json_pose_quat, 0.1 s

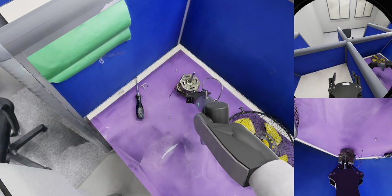R 552 11 76, 51 41 -76, -71 70 -10, 5. L 470 444 530, 77 -27 -58, -34 -94 -3, 70. Camera 189 -52 748, 31 26 -92, 66 -76 1
{"right": {"position": [0.552, 0.011, 0.076], "rotation": [0.338, -0.378, 0.857, 0.090], "gripper": 0.005}, "left": {"position": [0.470, 0.444, 0.530], "rotation": [0.069, 0.873, -0.161, 0.455], "gripper": 0.070}}

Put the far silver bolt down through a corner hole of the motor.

{"right": {"position": [0.551, 0.013, 0.075], "rotation": [0.337, -0.379, 0.857, 0.091], "gripper": 0.000}}
